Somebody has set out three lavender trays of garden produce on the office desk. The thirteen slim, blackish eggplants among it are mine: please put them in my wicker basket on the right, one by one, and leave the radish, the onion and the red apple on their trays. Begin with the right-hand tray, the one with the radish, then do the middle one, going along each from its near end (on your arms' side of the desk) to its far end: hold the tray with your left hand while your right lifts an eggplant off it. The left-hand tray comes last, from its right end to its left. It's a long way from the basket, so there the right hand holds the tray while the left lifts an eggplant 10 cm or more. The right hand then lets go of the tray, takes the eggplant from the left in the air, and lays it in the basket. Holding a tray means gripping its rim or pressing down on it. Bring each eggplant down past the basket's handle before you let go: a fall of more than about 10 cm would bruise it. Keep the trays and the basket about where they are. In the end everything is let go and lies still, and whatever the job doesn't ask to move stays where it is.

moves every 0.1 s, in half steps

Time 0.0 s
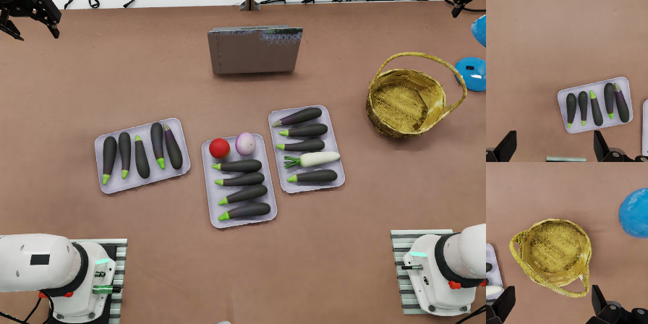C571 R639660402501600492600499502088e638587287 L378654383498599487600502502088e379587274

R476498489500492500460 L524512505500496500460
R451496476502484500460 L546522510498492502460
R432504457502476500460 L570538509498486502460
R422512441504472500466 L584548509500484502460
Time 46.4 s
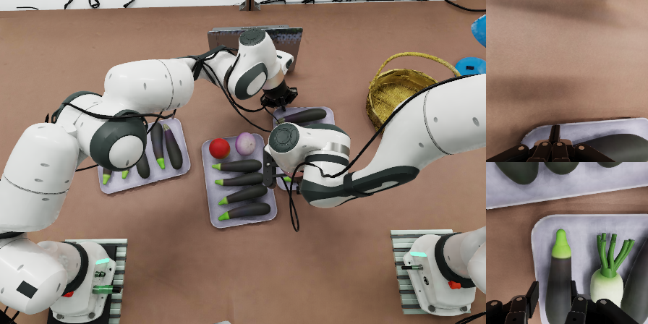C571 R545746323528596502499499600040e607597295 L534751388534594494594467511000e425647321

R506558508 L494514496
R504546508 L494514496
R502538508 L494514496
R500530508506500502460 L494514496
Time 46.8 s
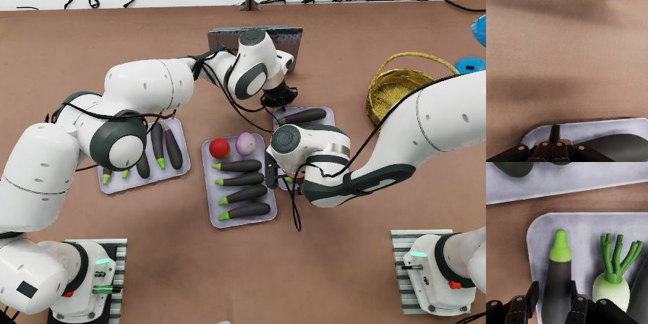C571 R546749323528596501499499600040e606599297 L534751388534594494594467511000e425647321

R498526506506500502460 L494514496
R496526506506500502460 L494514496
R498524506506500502471 L494514496
R498524506506500502472 L494514496
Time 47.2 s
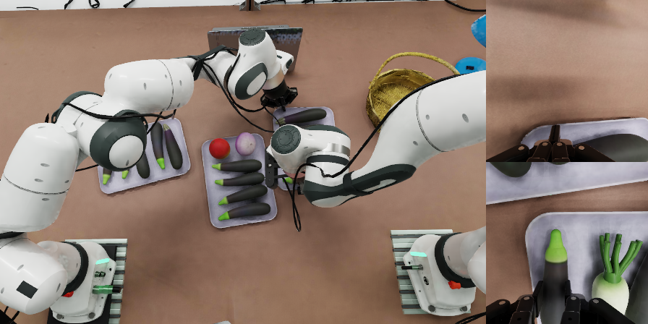C571 R546750323528596502499499600028e606599297 L534751388534594494594467511000e425647321

R498524504504498502472 L494514496
R500522504 L494514496
R502520500 L494514496
R500502498 L494514496
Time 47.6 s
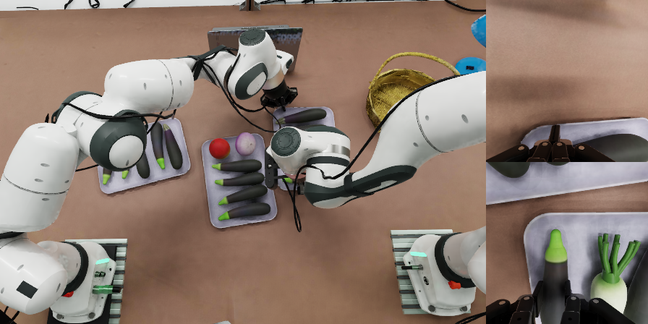C571 R546750323528596503499497600028e606599296 L534751388534594494594467511000e425647321

R500484498 L494514496
R502450506 L494514496
R504418512 L494514496
R519388527 L494514496
R541370540 L494514496
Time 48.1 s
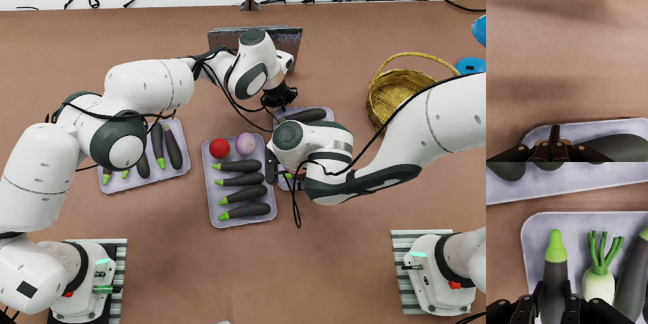C571 R546743327527596504499496600028e609596293 L534751388534594494594467511000e425647321

R558364548 L494514496
R568368549 L494514496
R555402524 L494514496
R538436503 L494514496
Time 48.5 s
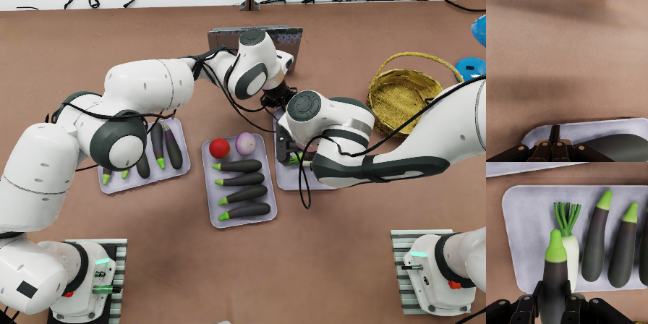C571 R553728336527596505499495600028e616590285 L534751388534594494594467511000e425647321

R521464485 L494514496
R513478478 L494514496
R509482478494500498490 L494514496
R507480486 L494514496
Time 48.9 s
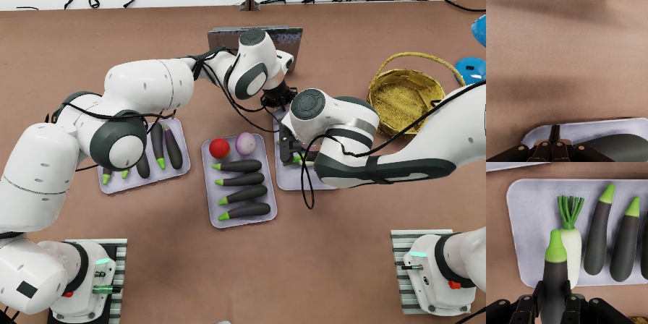C571 R554727334528596504499496600028e618589283 L534751388534594494594467511000e425647321

R504482494 L494514496
R504486498 L494514496
R504494500 L494514496
R502500500 L494514496
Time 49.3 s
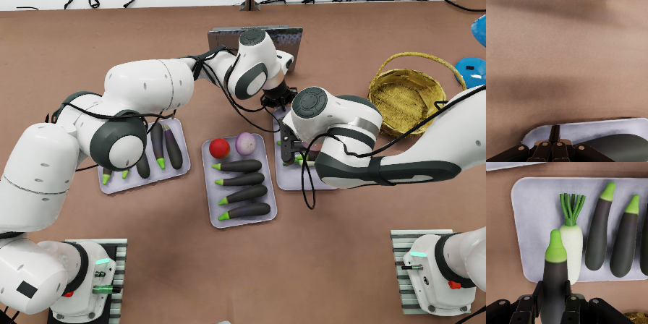C571 R555724334528596504499496600028e619588281 L534751388534594494594467511000e425647321

L494514496
R498504500 L494514496
R496502502 L494514496
R496502502 L494514496
R496502502 L494514496
R496502502 L494514496
R496502502 L494514496
R496502502 L494514496
R496502502 L494514496
R515500523498492502490 L494514496
R536496545498486502490 L494514496
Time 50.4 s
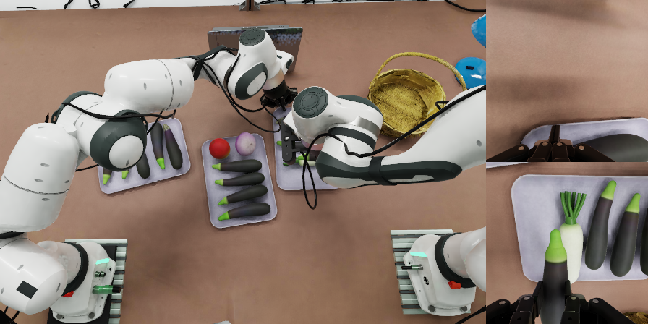C571 R556724334528596503497497600028e619588281 L534751388534594494594467511000e425647321

R540494552500484502490 L494514496
R558494558502482502490 L494514496
R570494557502478502490 L494514496
R582492557504474502490 L494514496
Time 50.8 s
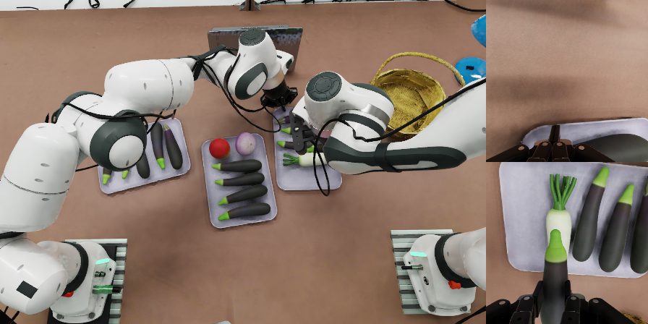C571 R563724342526596502489501599028e621588282 L534751388534594494594467511000e425647321

R570492545506478500490 L494514496
R574492545508476500490 L494514496
R576492547508474498490 L494514496
R586492555508470498490 L494514496
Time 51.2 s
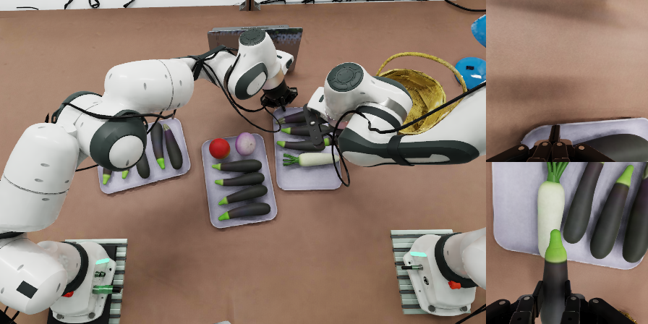C571 R573724349525597504478501598028e624587280 L534751388534594494594467511000e425647321

R572492545508476498490 L494514496
R574492547508476500490 L494514496
R576492547506474500490 L494514496
R586492553506472498490 L494514496
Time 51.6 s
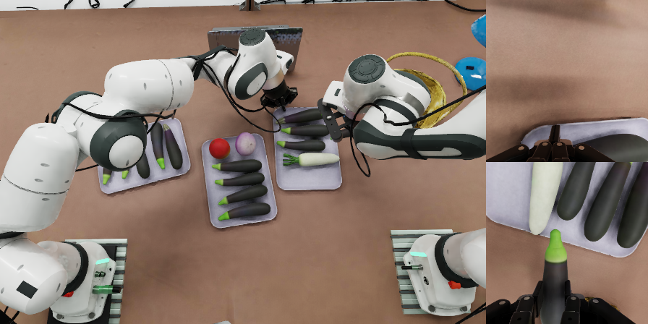C571 R583724355523597507468501595028e626586278 L534751388534594494594467511000e425647321

R572492545506478498490 L494514496
R574494543506476498490 L494514496
R576494541506474498490 L494514496
R588494545506470498490 L494514496
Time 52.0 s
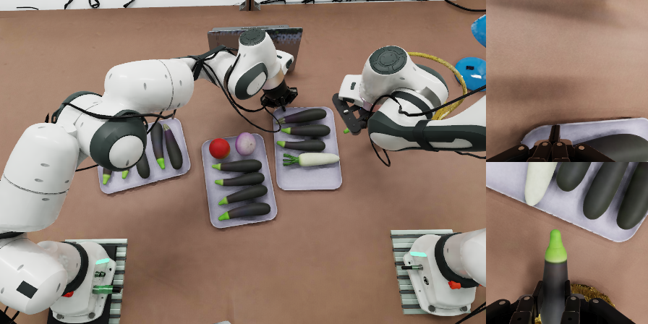C571 R593724362522597509458502591028e629586278 L534751388534594494594467511000e425647321

R575494535506476498490 L494514496
R579494533506476498490 L494514496
R581494531506474498490 L494514496
R591496533506472498490 L494514496
